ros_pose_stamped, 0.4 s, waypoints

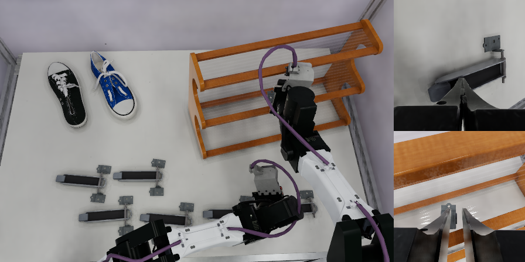R 485 -279 200, 94 -10 -32, -11 -99 0, 18. L 207 -283 32, 55 -49 -67, -11 -84 53, 0. Camera 7 2 1003, 41 -5 -91, -4 -100 4
right_pose: {position: {x: 0.4849, y: -0.2788, z: 0.2002}, orientation: {x: 0.813, y: -0.045, z: 0.580, w: 0.032}}
right_gripper: {position: 0.0184}
left_pose: {position: {x: 0.2069, y: -0.2834, z: 0.0323}, orientation: {x: 0.913, y: 0.033, z: 0.294, w: 0.282}}
left_gripper: {position: 0.0000}

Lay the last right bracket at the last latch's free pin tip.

right_pose: {position: {x: 0.4829, y: -0.2787, z: 0.1842}, orientation: {x: 0.816, y: -0.041, z: 0.576, w: 0.031}}
right_gripper: {position: 0.0186}
left_pose: {position: {x: 0.2050, y: -0.2791, z: 0.0243}, orientation: {x: 0.919, y: 0.025, z: 0.288, w: 0.270}}
